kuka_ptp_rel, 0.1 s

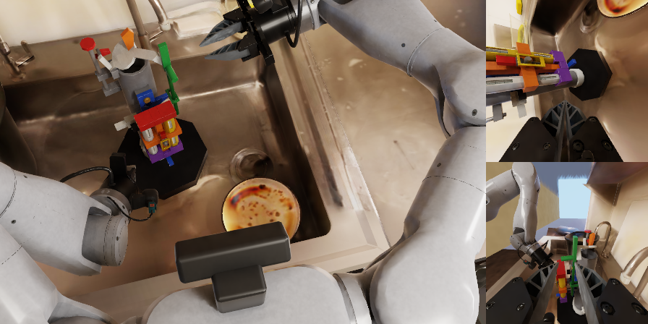R joints 7 -48 -19 -66 89 -8 74, 476 -37 429, -12 97 -21, 99 13 0, 25. L joints -35 -64 82 -135 -59 24 52, 398 151 203, 77 -21 -60, -58 16 -80, 0. Camera -71 19 1115, 43 -9 -90, -21 -98 0

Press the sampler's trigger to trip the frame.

R: PTP_REL {A1 0.08, A2 0.33, A3 -0.04, A4 -0.43, A5 -0.07, A6 -0.01, A7 -0.11}
R: GRIP(25.6)
L: PTP_REL {A1 -0.10, A2 0.09, A3 0.25, A4 -0.24, A5 0.15, A6 0.00, A7 0.22}
